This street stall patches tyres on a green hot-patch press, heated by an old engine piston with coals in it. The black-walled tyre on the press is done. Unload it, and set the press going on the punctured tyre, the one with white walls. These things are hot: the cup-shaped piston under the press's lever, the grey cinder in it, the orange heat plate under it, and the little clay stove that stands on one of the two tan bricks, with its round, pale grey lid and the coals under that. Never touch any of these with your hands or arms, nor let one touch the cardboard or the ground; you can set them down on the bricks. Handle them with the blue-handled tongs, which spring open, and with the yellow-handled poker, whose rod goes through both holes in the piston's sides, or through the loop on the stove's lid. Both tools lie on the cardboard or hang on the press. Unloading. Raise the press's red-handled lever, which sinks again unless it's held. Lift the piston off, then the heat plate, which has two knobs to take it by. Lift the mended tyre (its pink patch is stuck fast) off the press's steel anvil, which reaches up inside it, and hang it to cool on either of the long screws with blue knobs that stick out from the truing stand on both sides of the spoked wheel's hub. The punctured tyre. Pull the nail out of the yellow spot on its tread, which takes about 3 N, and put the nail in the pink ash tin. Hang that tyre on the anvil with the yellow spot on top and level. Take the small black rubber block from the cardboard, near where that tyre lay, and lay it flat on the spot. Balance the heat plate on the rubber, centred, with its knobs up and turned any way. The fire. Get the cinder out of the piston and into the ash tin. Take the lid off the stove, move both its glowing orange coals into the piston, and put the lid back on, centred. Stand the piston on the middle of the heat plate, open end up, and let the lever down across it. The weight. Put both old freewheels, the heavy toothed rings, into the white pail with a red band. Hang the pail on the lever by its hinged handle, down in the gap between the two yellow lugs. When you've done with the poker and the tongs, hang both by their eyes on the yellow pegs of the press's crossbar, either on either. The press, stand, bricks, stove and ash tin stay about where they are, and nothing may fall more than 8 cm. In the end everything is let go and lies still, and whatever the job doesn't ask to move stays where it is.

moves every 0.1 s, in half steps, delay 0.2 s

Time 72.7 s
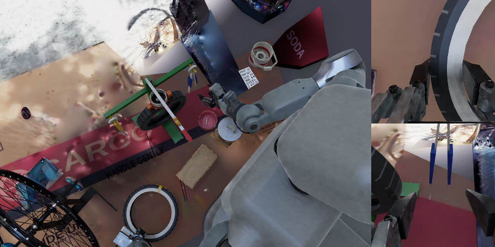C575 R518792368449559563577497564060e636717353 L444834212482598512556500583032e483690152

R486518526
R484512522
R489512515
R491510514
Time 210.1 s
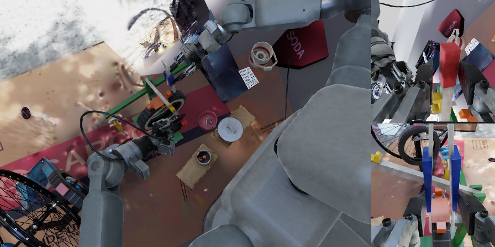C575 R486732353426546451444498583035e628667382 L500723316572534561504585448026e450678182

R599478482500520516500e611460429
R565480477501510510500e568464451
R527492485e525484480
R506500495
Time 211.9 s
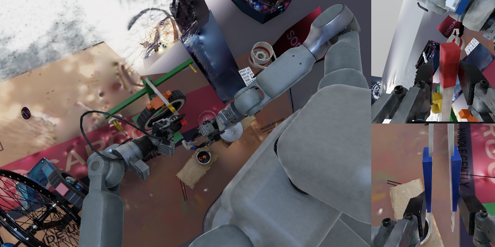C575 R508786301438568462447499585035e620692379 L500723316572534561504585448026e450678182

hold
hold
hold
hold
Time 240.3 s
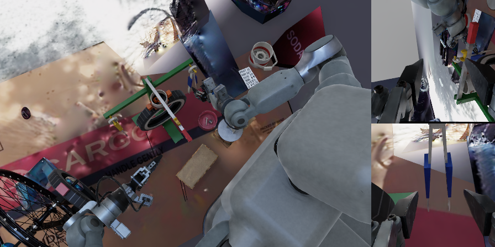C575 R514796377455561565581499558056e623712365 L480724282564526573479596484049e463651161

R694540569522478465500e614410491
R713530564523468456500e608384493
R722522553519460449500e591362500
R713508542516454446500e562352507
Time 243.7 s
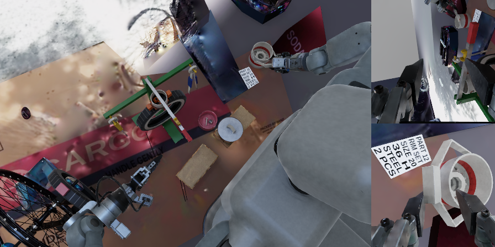C575 R600807408465585538495458590037e652656368 L480724282564526573479596484049e463651161

R494452569476500500500
R493460570477500501500
R496470568482502500500
R496480556486504499500
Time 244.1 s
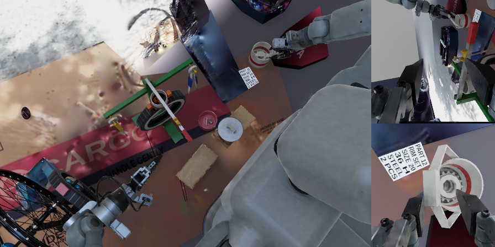C575 R599798416465592517493480598037e650649368 L480724282564526573479596484049e463651161

R496488535493502501500
R495490531496502501500
R495494525493500501500
R492494528493500501500
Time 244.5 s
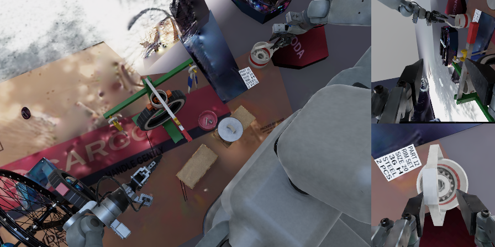C575 R599795424466594507494490599037e652654367 L480724282564526573479596484049e463651161

R494494527494502502500
R494494524497502503500
R496494520497502500500
R495494515496502501500
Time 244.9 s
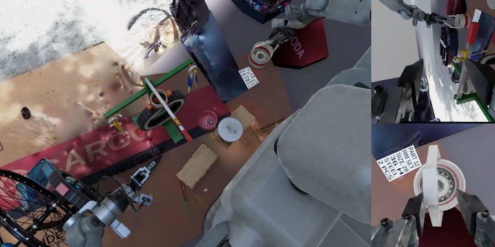C575 R599794427466594502494496600037e653661367 L480724282564526573479596484049e463651161

R493496517
R496496517497500500500
R496496511
R492496509
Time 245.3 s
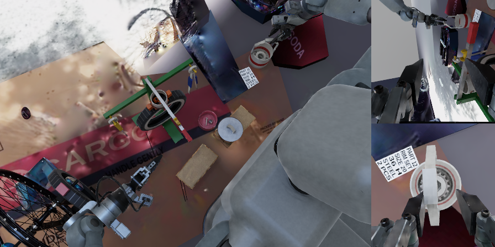C575 R599794429466594499494499600037e653665366 L480724282564526573479596484049e463651161

R495498504
R496500501
R496500501
R497500503
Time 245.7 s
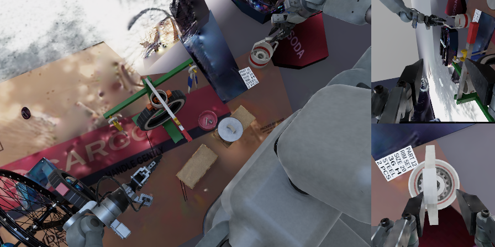C575 R599793430467594498494500600037e653667366 L480724282564526573479596484049e463651161

hold
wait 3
R500494497
R502490493
R507484486
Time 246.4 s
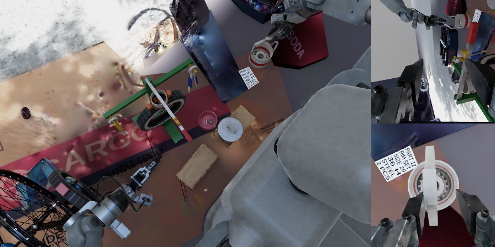C575 R598793431466594498494500600037e653667366 L480724282564526573479596484049e463651161

R508482479
R508492482497500500464
R505502488497500500464
R505504493500500500476
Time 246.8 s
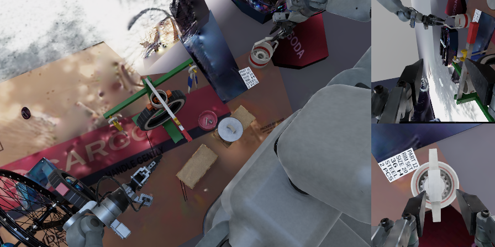C575 R599789430466594499495499600031e653661367 L480724282564526573479596484049e463651161

R503504495500500500488
R503504495499498498488
R503504495499498498487
R502494496
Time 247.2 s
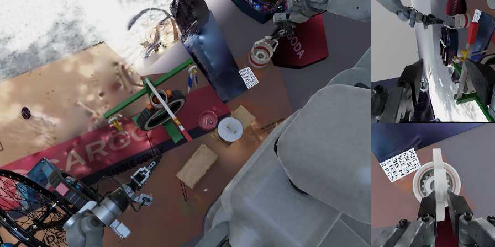C575 R599789429465594499495500600014e653660367 L480724282564526573479596484049e463651161

R502484496
R503464497
R498446501
R497462503
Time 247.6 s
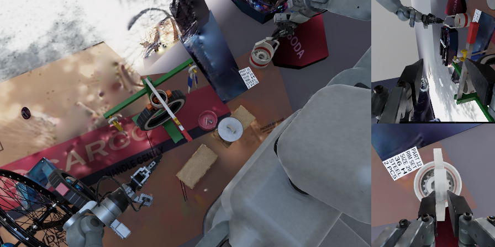C575 R600788428466594497495501600014e653658367 L480724282564526573479596484049e463651161

R498486501
hold
R497496500
R496496501
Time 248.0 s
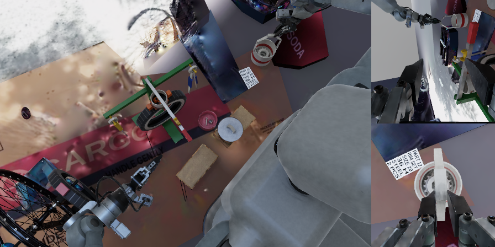C575 R600783428467594498495500600014e652652367 L480724282564526573479596484049e463651161

R496496501
R497496500
R497496500
R497496500
R498496501
R497496503
hold
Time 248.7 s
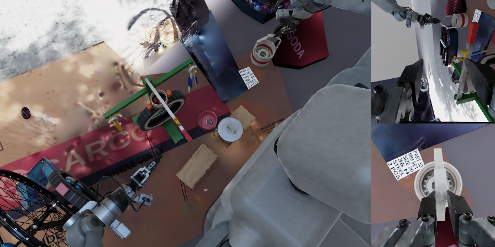C575 R600783428466594498494501600014e652651367 L480724282564526573479596484049e463651161

hold
R484488500501498502490e498490501
R447458491503488503490e491468502
R396422472507474505490e481442506
R345396442508458506490e467422511
R317394397504446505490e449414515
R311408351501438502490e434416518
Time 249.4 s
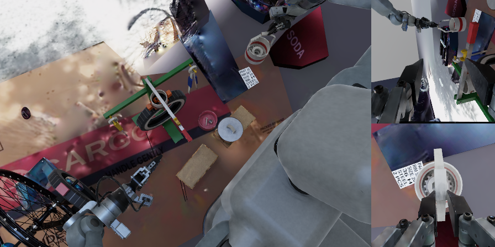C575 R587772424465594496482497598014e649643368 L480724282564526573479596484049e463651161

R329430314500434500490e426426519
R364452303496438498490e426440519
R411472325495448497490e435458517
R454486384496468498490e458478510
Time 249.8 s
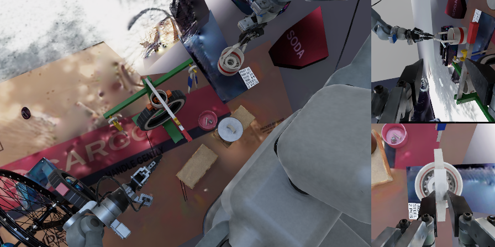C575 R552754396469594484443495582014e636628372 L480724282564526573479596484049e463651161

R483496454499488498490e484492503
R496500493
hold
hold
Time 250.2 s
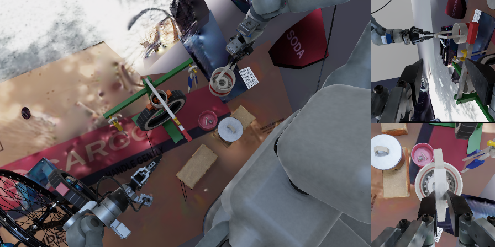C575 R543751376474593476428498570014e628622374 L480724282564526573479596484049e463651161

hold
R488492492501498502490e493494501
R457474460501490502490e470480502
R422454411500480503490e440464505
R405444355497470503490e415452503
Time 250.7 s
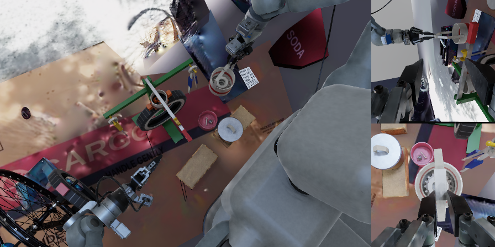C575 R541750375475594476427498569014e626621374 L480724282564526573479596484049e463651161

R415450309494462500490e397452500
R445462277492456497490e385458497
R486474268491456492490e384466492
R521484287491458489490e393478490
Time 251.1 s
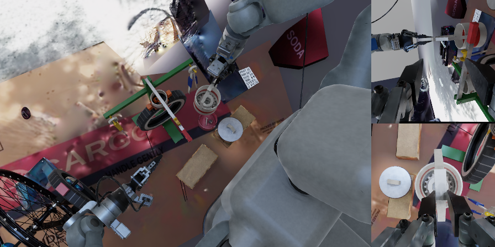C575 R523740345479593470415498552014e609612374 L480724282564526573479596484049e463651161

R539490333492464488490e414488490
R532494397495478494490e447496494
R515498460499492498490e482500497
R502500493
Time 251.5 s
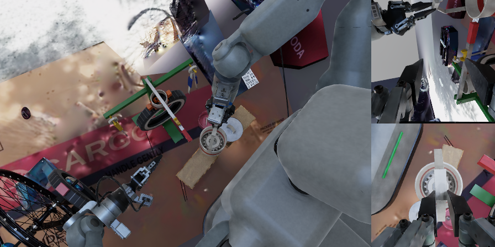C575 R527736307495592461404507528014e589607372 L480724282564526573479596484049e463651161

hold
hold
hold
hold
